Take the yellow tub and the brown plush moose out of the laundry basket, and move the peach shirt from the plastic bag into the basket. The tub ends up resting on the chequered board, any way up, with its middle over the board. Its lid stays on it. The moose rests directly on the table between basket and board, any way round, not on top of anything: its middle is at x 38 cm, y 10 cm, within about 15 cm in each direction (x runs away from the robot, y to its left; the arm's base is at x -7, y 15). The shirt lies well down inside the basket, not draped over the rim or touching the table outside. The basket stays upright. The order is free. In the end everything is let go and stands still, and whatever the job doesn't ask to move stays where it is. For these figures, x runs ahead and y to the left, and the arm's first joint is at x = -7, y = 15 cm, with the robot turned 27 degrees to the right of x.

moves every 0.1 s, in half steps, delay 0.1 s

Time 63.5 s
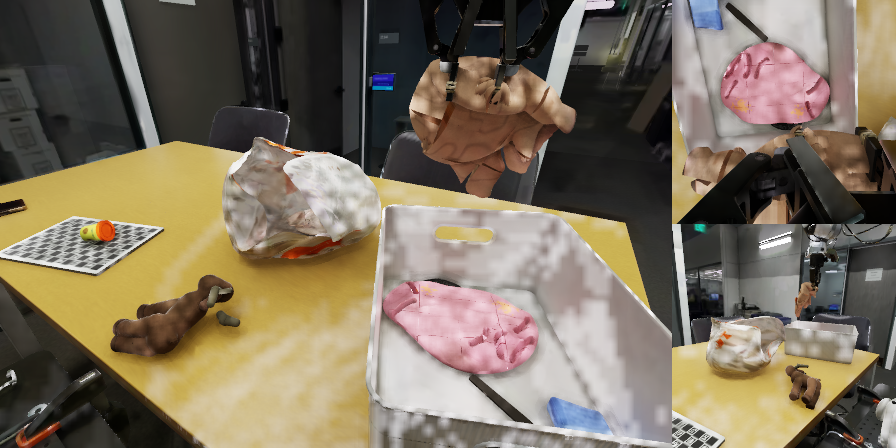C528 R538516344495600500404495527036e438446284

R519520479499482494490
R517518482497484493490
R515516482497484493490
R515516484497486493490
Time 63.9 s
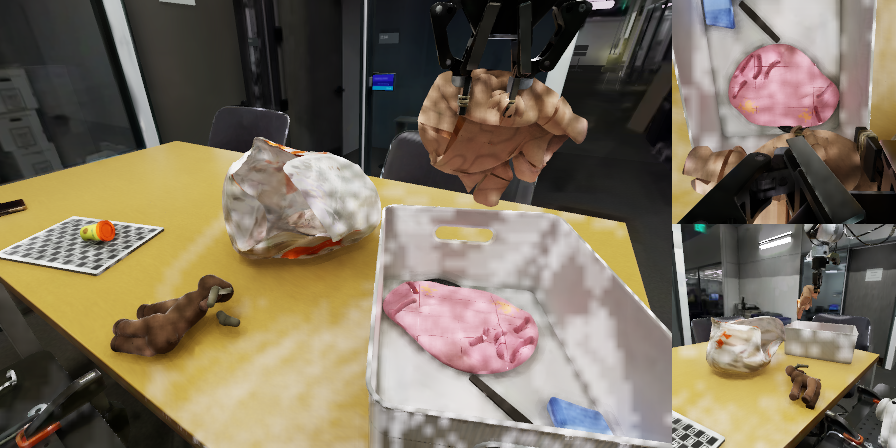C528 R541519342497600501403497523036e438445283

R515516484499486496490
R515516484499486496490
R514512486499488496490
R510508489499490496490
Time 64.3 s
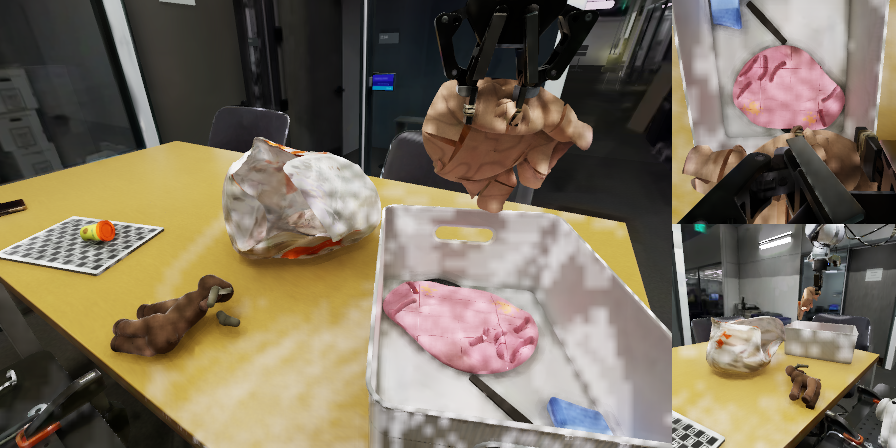C528 R542521341498600501402498521036e437445283

R507504493499490496490
R505502495498490498490
R505502497498490498490
R505502497498490498490
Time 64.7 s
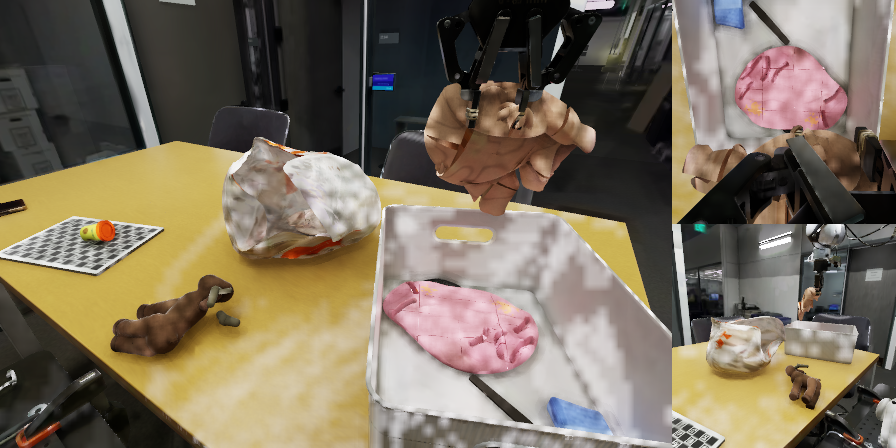C528 R542521340499600501402499519036e437445282

R505502497498492498490
R504502499
hold
hold
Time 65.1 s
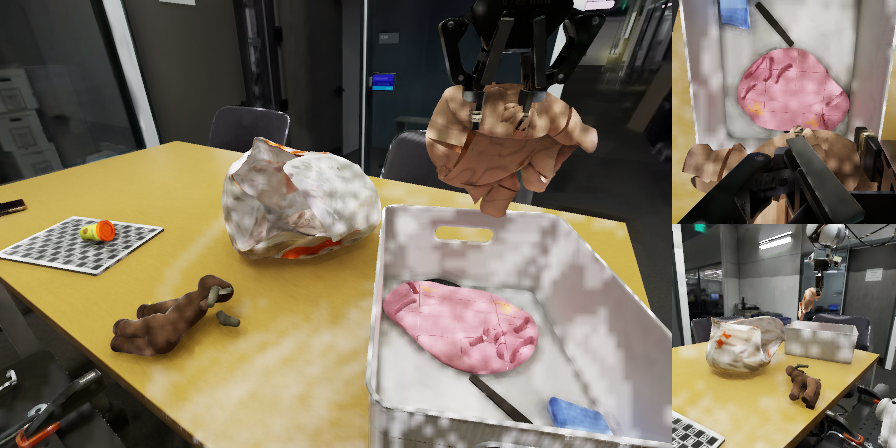C528 R543521339500600500401500516036e437445282

hold
hold
hold
hold
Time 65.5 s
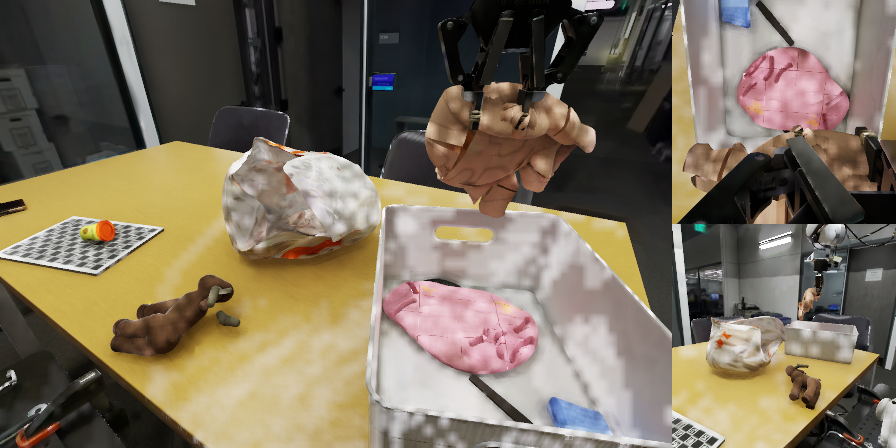C528 R543521340500600500401500516036e437445282

hold
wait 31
R501528496
R499554494
R498582490
